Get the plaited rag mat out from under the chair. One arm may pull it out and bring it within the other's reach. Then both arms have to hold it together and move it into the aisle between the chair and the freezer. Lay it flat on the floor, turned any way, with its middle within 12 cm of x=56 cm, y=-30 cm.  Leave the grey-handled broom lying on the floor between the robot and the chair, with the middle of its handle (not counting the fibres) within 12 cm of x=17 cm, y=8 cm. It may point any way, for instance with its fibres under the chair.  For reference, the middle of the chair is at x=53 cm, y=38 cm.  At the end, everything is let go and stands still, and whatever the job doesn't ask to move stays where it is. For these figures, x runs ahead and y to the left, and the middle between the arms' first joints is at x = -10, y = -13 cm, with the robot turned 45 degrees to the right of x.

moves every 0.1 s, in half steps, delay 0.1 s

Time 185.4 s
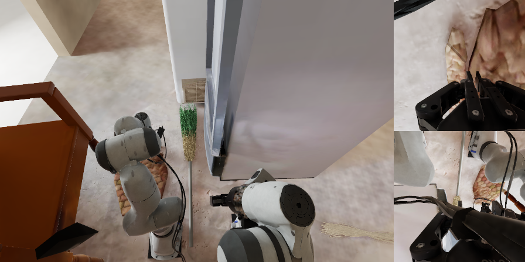C558 R524679293472592527404475486056e543713218 L419808411490600500477498403009e445661331

L487496513502490500491e485504501
L494496509e494502501
L497498503
L497498503
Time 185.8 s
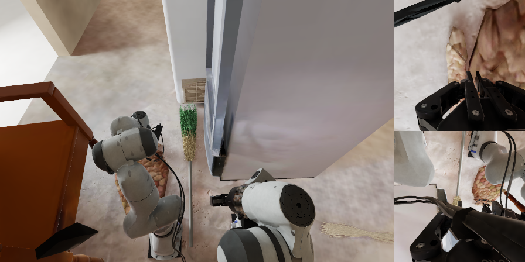C558 R524679292472592527404475486056e543713218 L417808413490599501483499401009e442662331

L497498503
L497498503
L497498503
L497498503
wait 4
R504500501e505500497
R513500507497504503500e520496495
R523500516494508507500e542486488
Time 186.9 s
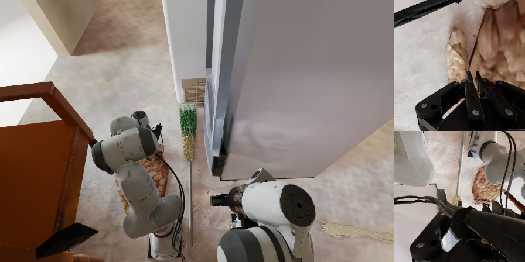C558 R524679293472592527404475487056e544713218 L417808414490599501483500401009e442662331

R533500526491508512500e568478484
R539504534488512514500e591472483
R541512545484514515500e606468487
R536522554481516512500e618464496
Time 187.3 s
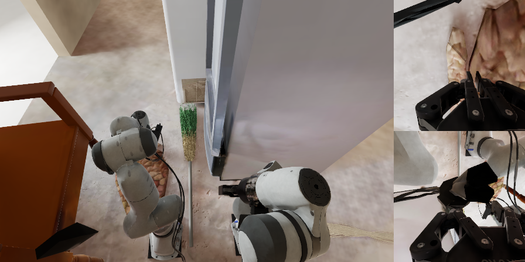C558 R531680299466591522406466498056e557708216 L417808414490599501483500401009e442662331

R530532563477518509500e626458506
R518544568476518506500e635456520
R506556569477518503500e638456534
R492570568478518499500e638456550
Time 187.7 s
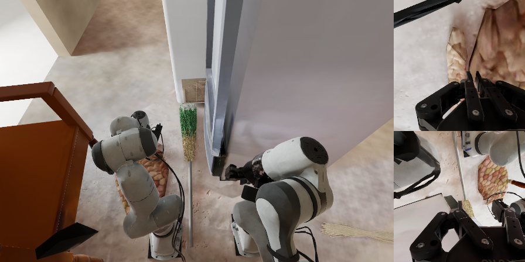C558 R536688313463592511409462517056e582699218 L417808414490599501483500401009e442662331

R477578562479518495500e634454566
R464588553482516491500e625454580
R455594541484514488500e612454591
R446598526487512487500e597456600
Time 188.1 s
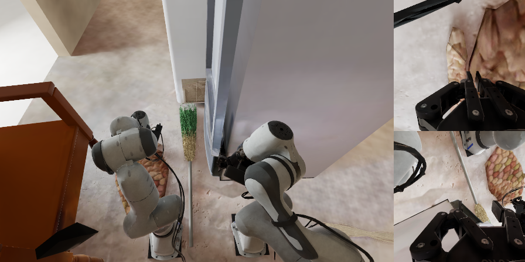C558 R530705325469595501411471534056e607689232 L417808414490599501483500401009e442662331

R444598511491510486500e580458604
R445598499495508486500e565462604
R449594488499506487500e550468599
R455586481501504488500e537470593
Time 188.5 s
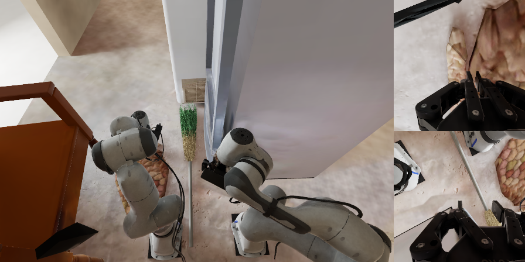C558 R516729325481598497411484542056e623680255 L417808414490599501483500401009e442662331

R461576476502504490500e523472584
R467564475502502492500e514476571
R479552478e509484556
R487538485501500496500e505490540
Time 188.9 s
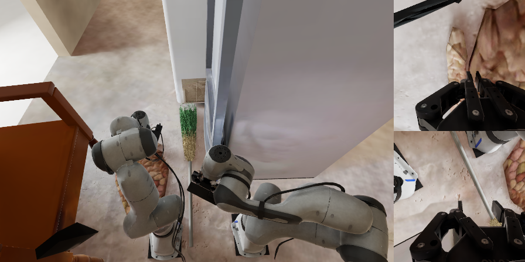C558 R510742320487599499410489543056e627675269 L417808414490599501483500401009e442662331

R494520492e503494523
R498506500e500498508
R501500504
R503500505
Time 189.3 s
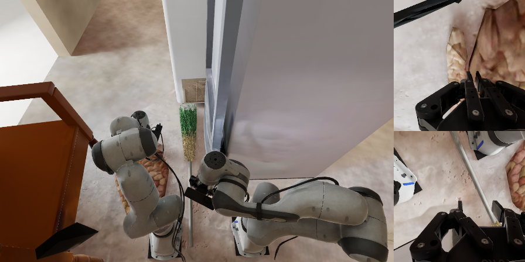C558 R508746317488599499410489542056e627674274 L417808414490599501483500401009e442662331

R503500503
R503500503
R503500503
R503500503
R503500503
R503500505
R503500503
hold
R483510520500500498500 L502502507500496500491
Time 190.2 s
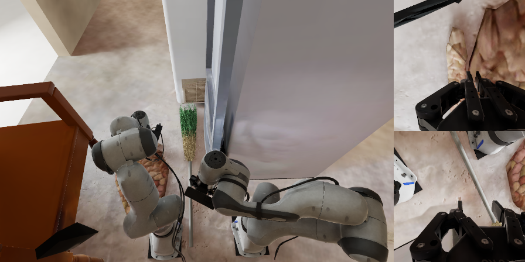C558 R508746318488599499410490543056e626672274 L417808414490599501483500401009e442662331

R463522540499498494500 L503506511500492500491
R450528554498496491500 L504508517500492500491
R448524553498496493500 L504508519500492500491
R455520549497498495500 L501506521502490500491
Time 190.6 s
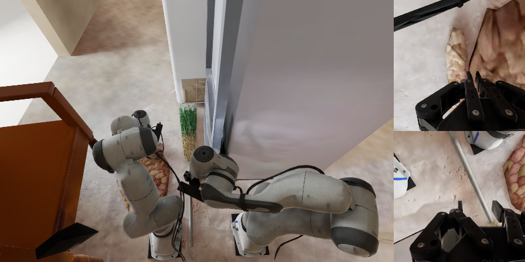C558 R501750326492600498409494541056e614662279 L417809415490599501489499401009e442663333

R458524545498498493500 L502506519502490500491
R455530549499494494500 L501504513
R455530551499494494500 L501502506
R460530548499494496500 L499498504
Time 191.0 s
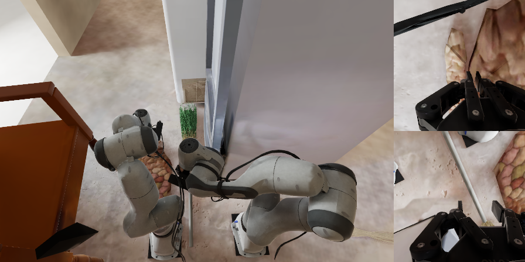C558 R492756336497600497408498539056e596653287 L418810418490599500494500400009e442665335

R462534548501492496500 L499498504
R466540547503488497500
R470542548505488497500
R474544549506488499500
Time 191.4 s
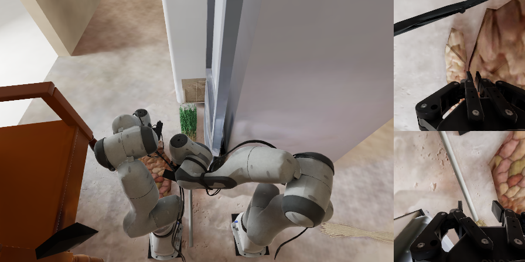C558 R485764346500600498405501532056e581649294 L417810418490599501494500400009e442665335

R478548546506484501500
R483552545506484501500
R487554546510482502500
R489554545512480503500
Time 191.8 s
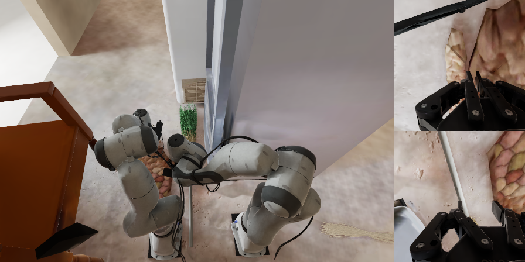C558 R480775356499600504402499519056e567649300 L417810418490599501494500400009e442665335

R494556542509480504500
R495558544509480504500
R493558544511480505500
R492558539511482505500
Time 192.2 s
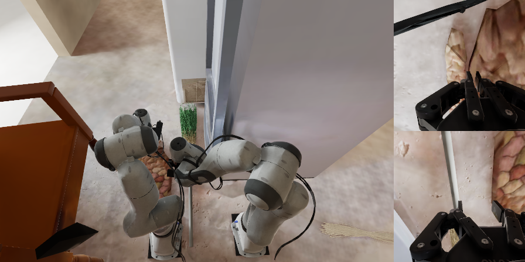C558 R479785364496599510400495506056e558650304 L417810418490599501494500400009e442665335

R474554529517488504500
R458550519522492503500
R454546510522494503500
R475526508512498503500
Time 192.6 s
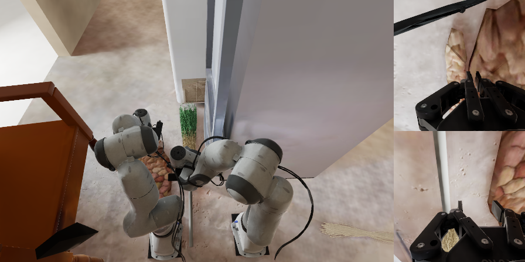C558 R473797369492597522400492496056e546654308 L417810418490599501494500400009e442665335

R480512507510502502500
R472508497510502502500
R467514492512502501500
R476516498508502500500
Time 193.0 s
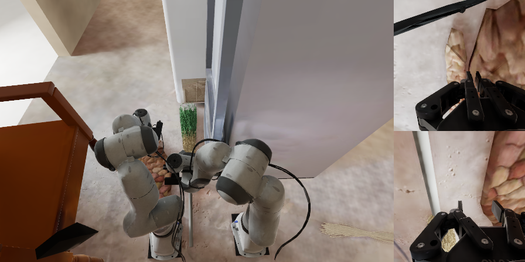C558 R468800368490595530401491495056e540656308 L417810418490599501494500400009e442665335

R483506502508502502500
R485504501506502501500
R488508499506502501500
R486508499
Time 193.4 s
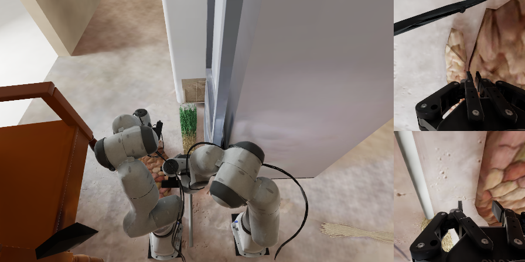C558 R464802368490593534401491496056e535658307 L417809418490599501494500400009e442665335

R486508499506502501500
R488506499
R492504500
R497502503
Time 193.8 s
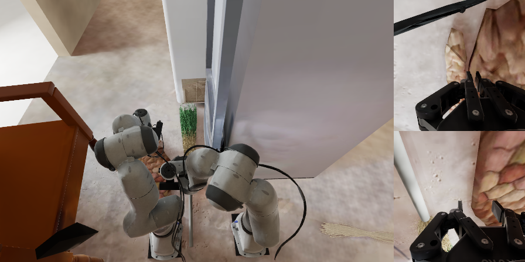C558 R461803367490592537401490497056e532660305 L417810418490599501494500400009e442665335

hold
hold
hold
R498514500
R496524501
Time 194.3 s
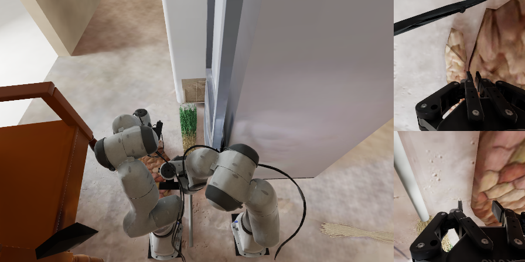C558 R461803367490592537401490497056e530661305 L417810418490599501494500400009e442665335

R496528501
R495514503
R498508501
R498508501
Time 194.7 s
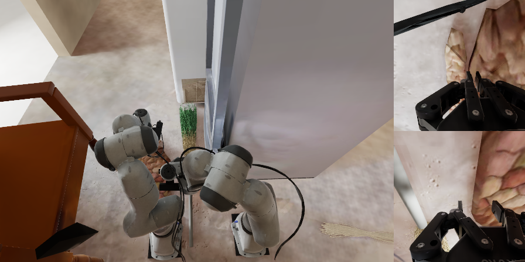C558 R461807368490592537401490497056e526663305 L417810418490599501494500400009e442665335

R498516500
R496516501502502500500
R496514501
R496510501
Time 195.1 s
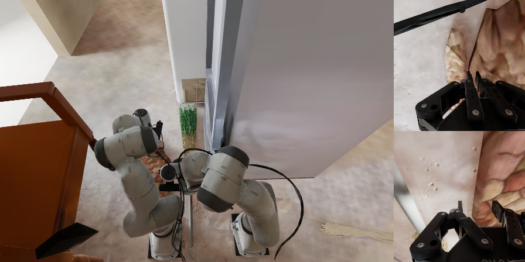C558 R461810367490592537401490498056e524664305 L417810418490599501494500400009e442665335

R500504502500500500460
R500500502500500500460
R500498502500500500460
R500498500500500500460
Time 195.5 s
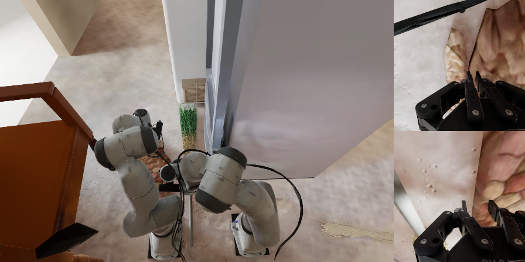C558 R460811368490592537401490498038e523665305 L417810418490599501494500400009e442665335

R500498500500500500467
R500500500500500500477
R502500500500500500487
R502500500500500500491
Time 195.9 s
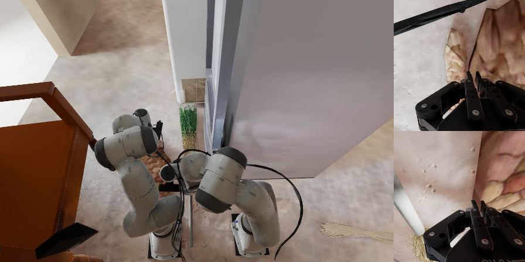C558 R460811368490592537401490498009e523665305 L417810418490599501494500400009e442665335

R502500500500500500491
R502500500500500500491
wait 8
R499488514502504500491 L504490519500504500491
R497478528502506500491 L507478539500506500491
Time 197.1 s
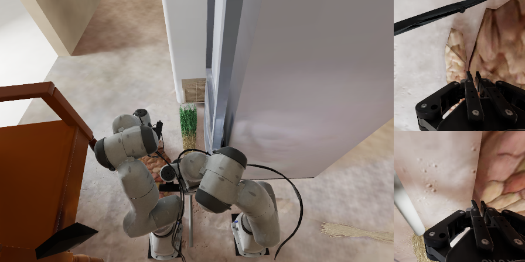C558 R460811368490592538401490499009e523665305 L418809419490599501493500400009e442665336

R493478546504510499491 L514480563500510500491
R489488553504510499491 L516492570498512500491
R487500538504506499491 L512502552498508500491
R486502540504508501491 L508500551500506500491
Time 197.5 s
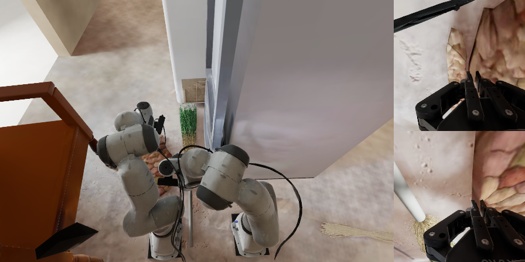C558 R460807377493591541401491504009e524665307 L420806430490599501487500401009e442668339

R486500548504510501491 L513496559500510500491
R487498546504508499491 L513498559500508500491
R487502546504508499491 L511502558498508500491
R486500548504510501491 L510500560500510500491
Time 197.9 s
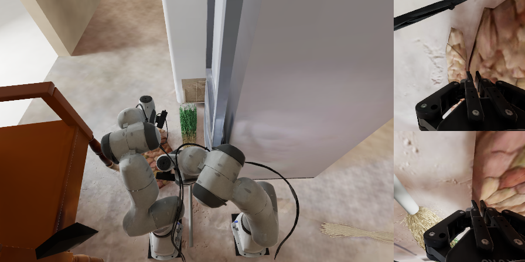C558 R459808386496590544401491510009e521668309 L422806441490599502481500402009e442673344

R485500546504508501491 L511498556500508500491
R487500546504508499491 L513500557500508500491
R484500550504512499491 L512500561500512500491
R482500547504510501491 L509498556500510500491
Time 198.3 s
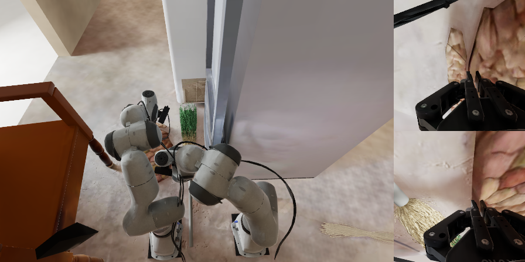C558 R458808395500589547402491517009e518671312 L425806453490599503474500403009e442679350

R486504540502506500491 L509504547498506501491
R490504535502506500491 L507504539500506500491
R486502534502506500491 L507502541500506500491
R485504527502504500491 L505502532500506500491
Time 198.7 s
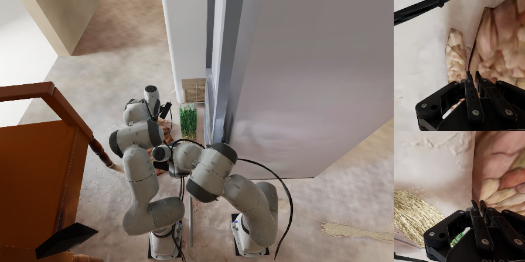C558 R457808403502588548403490523009e516674314 L427807462490599503469500405009e442685355

R490504514 L503500515
R491504512502502500491 L503504513
R491506512 L501506513
R490508516502504500491 L502508517500502500491
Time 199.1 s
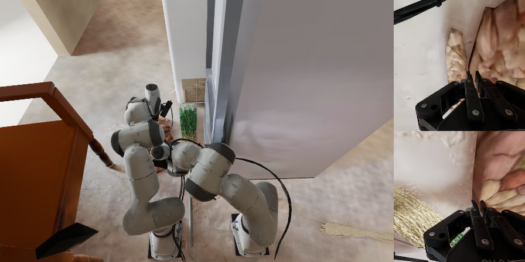C558 R456809406503587549403490524009e514676316 L428808466491599503467500406009e442689357

R490508514 L502506517
R491506510 L503506515500504500491
R491506510500502500491 L503506515
R491506510 L501504515
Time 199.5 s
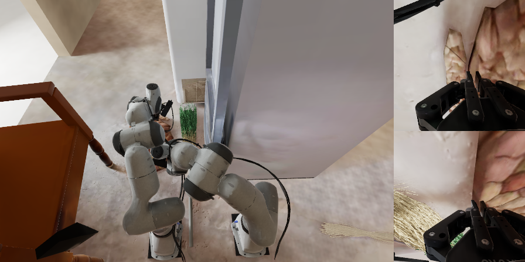C558 R456810409504587550404490526009e513678317 L428809469491600503465500406009e442692359

R490506506 L500500510
R492504500 L499498506
R492502498
R492502498
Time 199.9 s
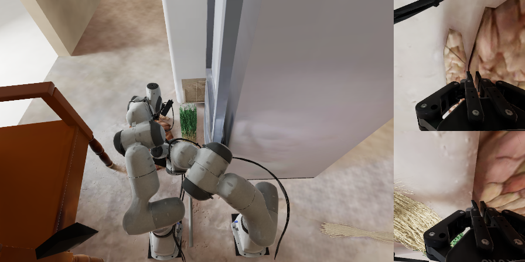C558 R455811410505587550404490527009e512679317 L428810470491600503465500406009e442693360

R492502498
R492502498
R494502499
hold
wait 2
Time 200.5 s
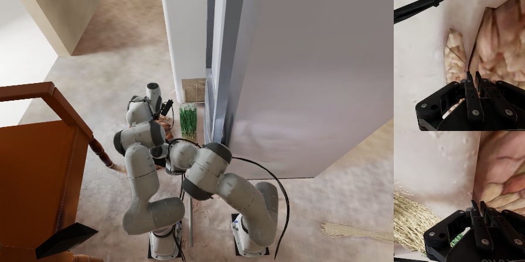C558 R455811410505587550404490526009e512680317 L428810470491600503465500406009e442693360

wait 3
R500500500500500500529 L500500500500500500529
R500500500500500500529 L500500500500500500529
R500500500500500500528 L500500500500500500528
R503498503500502498519 L499502498500502502519
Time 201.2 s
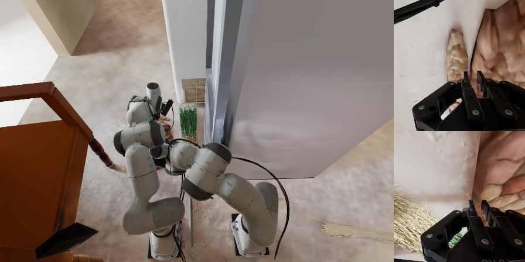C558 R454811409504587549404490526028e512680317 L428810471491600504465500406029e442694360

R505498503502502499509 L499500498500502502509
hold
hold
hold
